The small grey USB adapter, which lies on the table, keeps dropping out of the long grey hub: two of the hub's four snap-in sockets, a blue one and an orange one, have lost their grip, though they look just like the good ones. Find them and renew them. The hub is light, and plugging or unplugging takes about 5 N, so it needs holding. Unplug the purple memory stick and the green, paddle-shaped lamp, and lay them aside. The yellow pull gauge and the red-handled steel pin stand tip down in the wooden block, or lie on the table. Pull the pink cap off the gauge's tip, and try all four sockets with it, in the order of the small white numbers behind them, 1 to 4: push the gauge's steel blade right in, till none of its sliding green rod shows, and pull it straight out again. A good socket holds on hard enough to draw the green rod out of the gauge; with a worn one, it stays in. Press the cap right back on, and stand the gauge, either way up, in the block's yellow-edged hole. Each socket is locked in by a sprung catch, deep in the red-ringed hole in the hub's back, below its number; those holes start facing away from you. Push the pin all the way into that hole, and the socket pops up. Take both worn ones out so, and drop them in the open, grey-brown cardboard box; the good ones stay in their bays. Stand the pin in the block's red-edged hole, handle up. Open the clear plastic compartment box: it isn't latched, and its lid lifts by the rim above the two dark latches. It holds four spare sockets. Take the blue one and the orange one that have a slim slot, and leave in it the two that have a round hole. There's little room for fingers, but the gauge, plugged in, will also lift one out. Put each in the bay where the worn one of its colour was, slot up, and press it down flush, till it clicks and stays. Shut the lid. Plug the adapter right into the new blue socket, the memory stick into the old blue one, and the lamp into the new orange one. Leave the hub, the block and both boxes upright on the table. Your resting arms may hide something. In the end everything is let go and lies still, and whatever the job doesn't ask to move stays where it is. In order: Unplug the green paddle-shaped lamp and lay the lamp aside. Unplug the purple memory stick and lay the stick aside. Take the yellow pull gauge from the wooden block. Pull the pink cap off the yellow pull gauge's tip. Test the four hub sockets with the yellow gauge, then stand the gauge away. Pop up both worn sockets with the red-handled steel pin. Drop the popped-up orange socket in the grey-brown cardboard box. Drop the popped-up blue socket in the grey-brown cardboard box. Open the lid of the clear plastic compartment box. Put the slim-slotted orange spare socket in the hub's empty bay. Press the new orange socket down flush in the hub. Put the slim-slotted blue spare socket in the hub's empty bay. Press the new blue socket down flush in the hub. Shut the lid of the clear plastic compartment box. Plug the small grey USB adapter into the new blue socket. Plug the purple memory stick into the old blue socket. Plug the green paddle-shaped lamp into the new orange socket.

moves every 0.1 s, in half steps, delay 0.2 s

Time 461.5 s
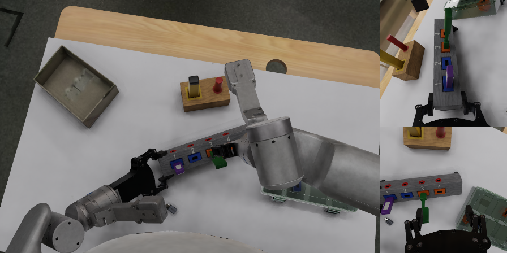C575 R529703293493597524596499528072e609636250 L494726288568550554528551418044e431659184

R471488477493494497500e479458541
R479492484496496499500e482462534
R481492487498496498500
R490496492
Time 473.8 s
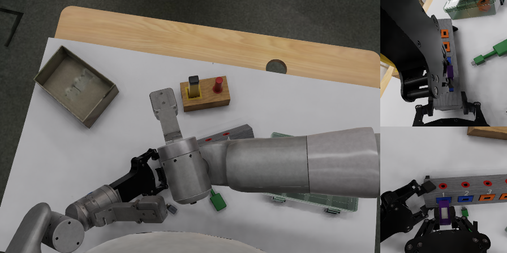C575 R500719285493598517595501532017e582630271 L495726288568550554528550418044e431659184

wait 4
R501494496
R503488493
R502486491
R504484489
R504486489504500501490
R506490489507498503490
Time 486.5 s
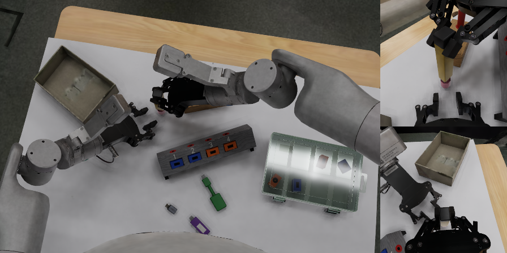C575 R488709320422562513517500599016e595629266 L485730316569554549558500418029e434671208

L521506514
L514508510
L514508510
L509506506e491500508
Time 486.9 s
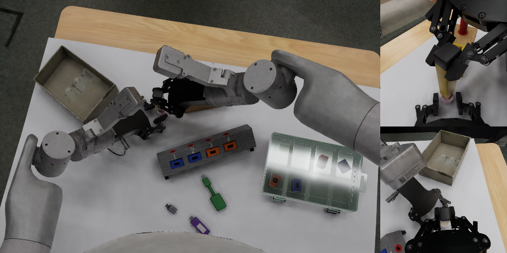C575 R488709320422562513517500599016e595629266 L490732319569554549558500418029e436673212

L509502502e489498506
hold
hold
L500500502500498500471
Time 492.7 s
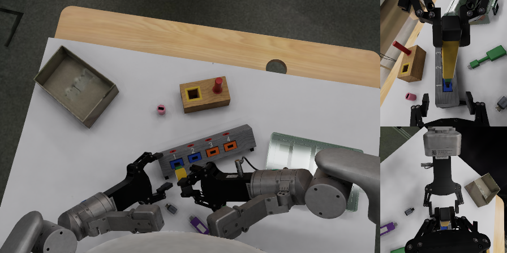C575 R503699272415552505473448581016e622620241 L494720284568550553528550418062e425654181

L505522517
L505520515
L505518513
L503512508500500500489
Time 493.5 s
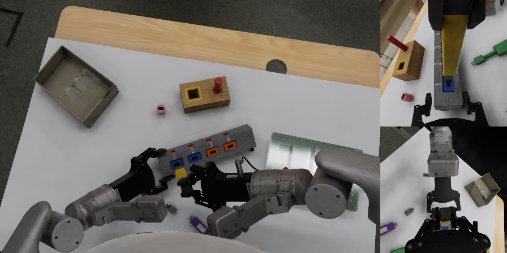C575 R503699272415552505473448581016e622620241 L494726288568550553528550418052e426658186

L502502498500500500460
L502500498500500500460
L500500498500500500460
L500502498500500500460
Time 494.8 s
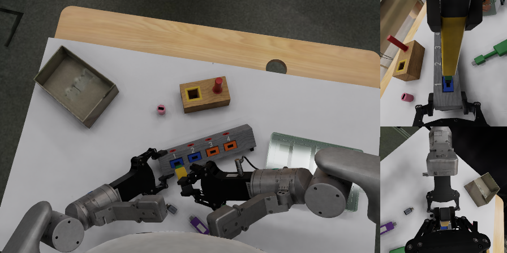C575 R503699273415552505473448581016e622621242 L494726288568550554528550418044e426658186

R496506503498500498490 L502500498
R496506503 L500500498
R497506505 L500502498
R496506503 L502502498
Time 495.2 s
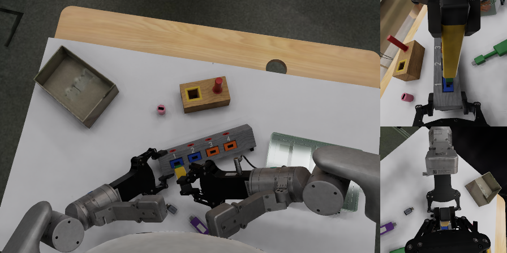C575 R503700273415553504473449582016e621621243 L494726288568550554528550418044e426658186

R496504501 L502500498
R496506503 L500500498
R497508507 L500502498
R495512507 L502502498
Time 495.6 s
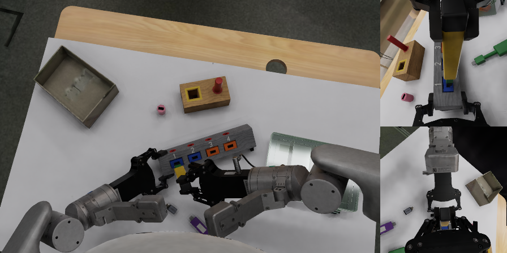C575 R503701274415553504472449582016e620622243 L494726288568550554528550418044e426658186

R496516509 L502500498
R495516507 L500500498
R495514507 L500502498
R497510505 L502502498
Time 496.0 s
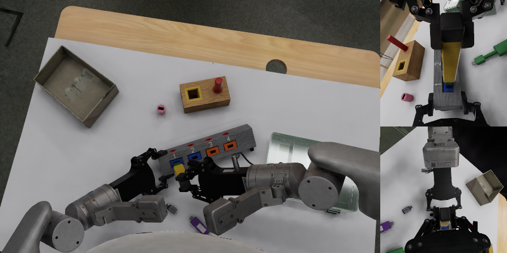C575 R502704275415553504473449582016e619623245 L494726288568550554528550418044e426658186

R496506503 L502500498
R498504502 L500500498
R498506502 L500502498
R498506502 L502502498
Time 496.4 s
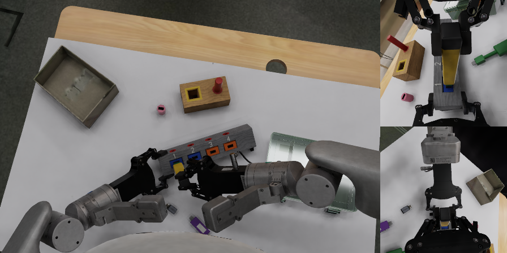C575 R502705276415553504473449582016e618624246 L494726288568550554528550418044e426658186

R498506502 L502500498
R498506502 L500500498
R498506502 L500502498
R498504502 L502502498
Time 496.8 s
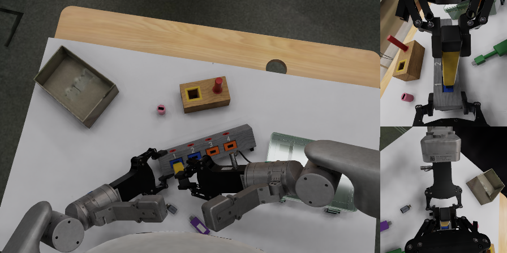C575 R502706276415553504473449582016e618624246 L494726288568550554528550418044e426658186

L502500498
L500500498
L500502498
L502502498
L502500498
R498504500 L500500498
R498506502 L500502498
R498506502 L502502498
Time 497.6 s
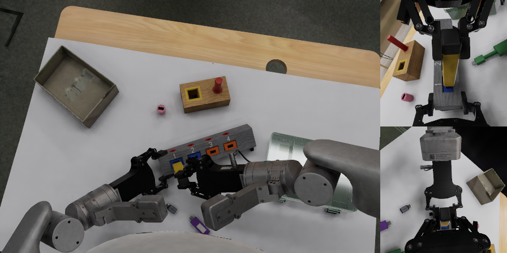C575 R502706277415553504473449582016e618625246 L494726288568550554528550418044e426658186

R498506502 L502500498
R498506502 L500500498
R498506502 L500502498
R498506502 L502502498
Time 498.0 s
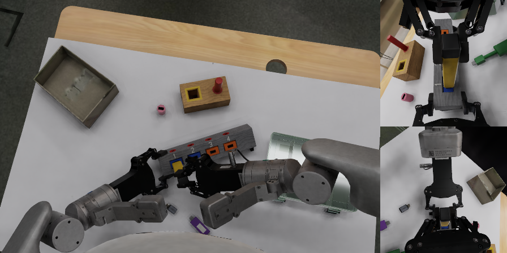C575 R501708277415553504473449582016e617625247 L494726288568550554528550418044e426658186

R500506502 L502500498
R500506502
R503506504
R503506504
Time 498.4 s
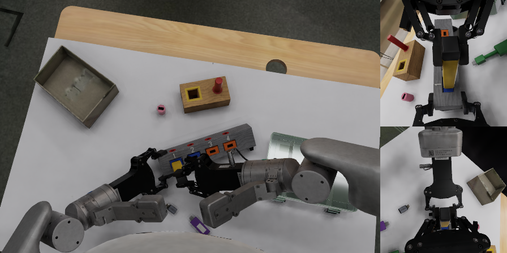C575 R501708278415552504472449582016e617626247 L494726288568550554528550418044e426658186

R503506504
R503506504
R505506503
R505506503
R505506503
R505506503
R505506503
R505506503
R505506503
R505506503
R506498499
R507490495
R509484492
R506478491
R506476489
R506478487
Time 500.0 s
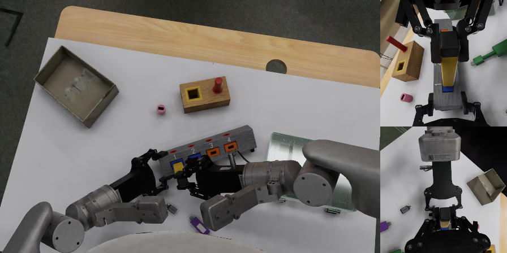C575 R501706276415553504472449582016e618624246 L495726288568550553527550418044e426658186

R508478488
R508478488
R506480491
R507484493
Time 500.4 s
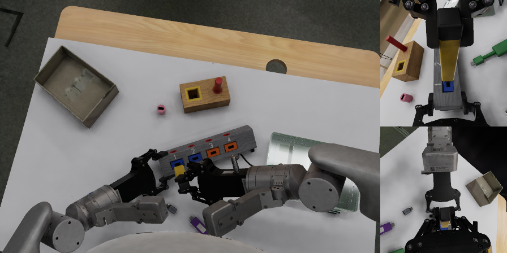C575 R502701274415553504472449582016e620622244 L495726288568550553527550418044e426658186

R514492497
R519498503
R535502512
R551506521
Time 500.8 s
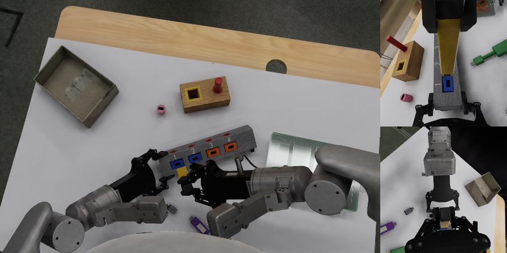C575 R504699273415553504472449582016e622620242 L495726288568550553527550418044e426658186

R544506520
R529504513
R513500504
R506500501
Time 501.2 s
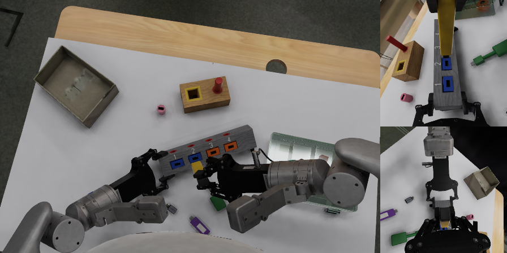C575 R511700276415553504472449582016e624618239 L495726288568550553527550418044e426658186

hold
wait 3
R499510504
R496522509498498500490
R494526511
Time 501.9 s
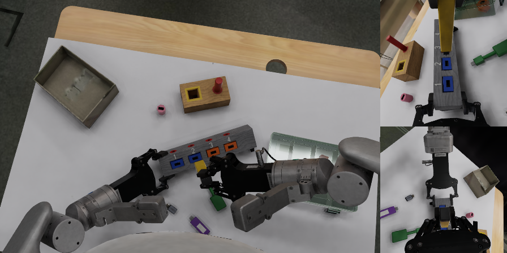C575 R512700277415553504473449582016e624618239 L495726288568550553527550418044e426658186

R494524509498498502490
R495516505
R495512505
R496506503
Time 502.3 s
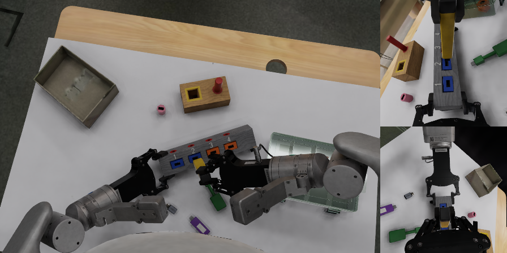C575 R512704278415552503472450582016e622620241 L495726288568550553527550418044e426658186

R496504503
R496504503
R496504503
R496504503
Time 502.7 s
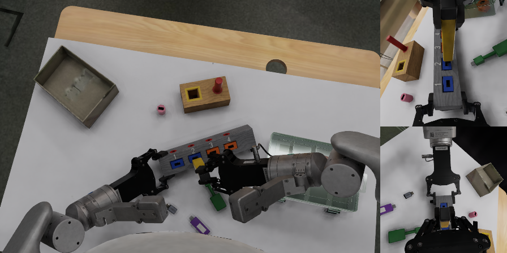C575 R511705279415552502472450582016e621621242 L495726288568550553527550418044e426658186

R496504503
R498504502
R498506502
R498504502
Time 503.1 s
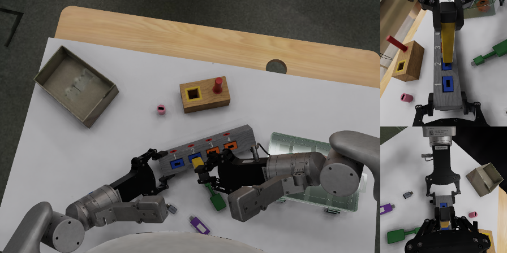C575 R511706279415552502472450582016e621622243 L495726288568550553527550418044e426658186

hold
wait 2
R498504502
R498506502
R498508502
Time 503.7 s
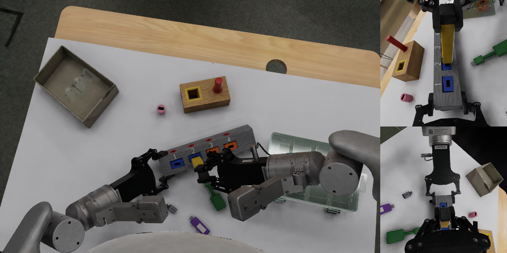C575 R511706280414552503472450582016e620622243 L495726288568550553527550418044e426658186

R498508502
R499510504
R501510504
R501510504
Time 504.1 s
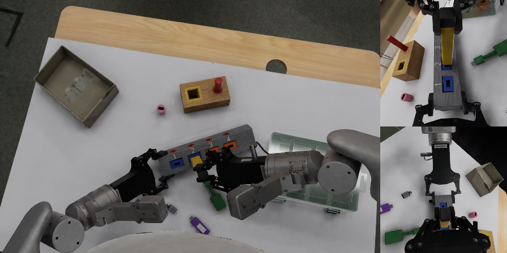C575 R511707280414551502472450582016e620623244 L495726288568550554528550418044e426658186

R501510504
R500510502
R502510502
R502510502
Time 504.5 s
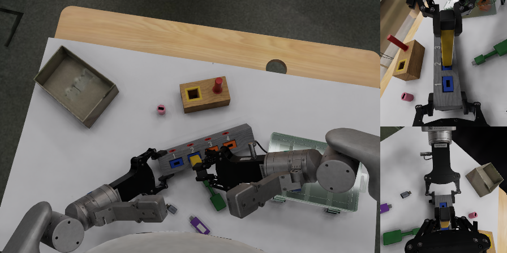C575 R510708281414551502472450582016e619623244 L494726288568550554528550418044e426658186

R502510502
R504510501
R505510503
R505510503
R505510503
R505510503
R505510503
R505510503
R505510503
R505510503
R506502499
R507494495
R510486490
R508480490
R504478491 L495500505
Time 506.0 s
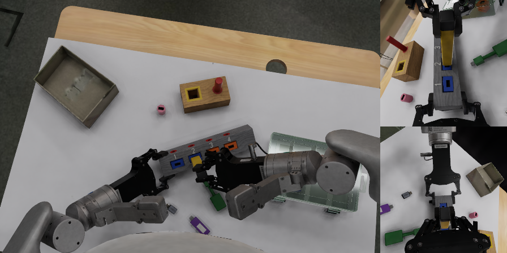C575 R510707280414552502472450582016e620623244 L495726288568550553527550418044e426658186

R504478491 L495500505
R504478491 L495502505
R507478493 L495500505
R507480493 L494500503
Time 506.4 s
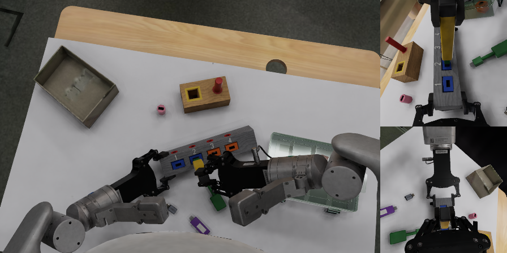C575 R511703277415552502472450582016e622620241 L495726288569550553527550418044e426658186

R504478491 L494502503
R507484495 L494502503
R508490499 L496500503
R519496505 L496500503
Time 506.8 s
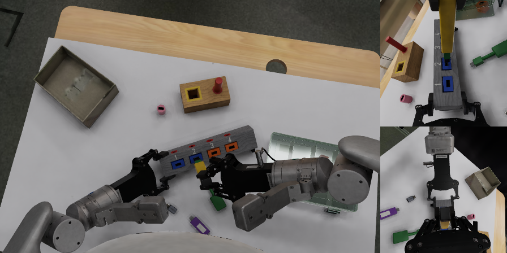C575 R512700276415552502472450582016e624618239 L495726288569550553527550418044e426658186

R528500511 L496500503
R538504517 L496502503
R540506519 L496502503
R531504515 L496500503
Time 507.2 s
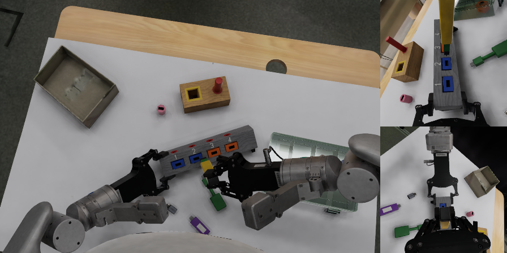C575 R516699277414552502472450582016e625617237 L495726288569550553527550418044e426658186

R522502510 L496500503
R511500504 L496500503
R507500503 L496502503
L496502503
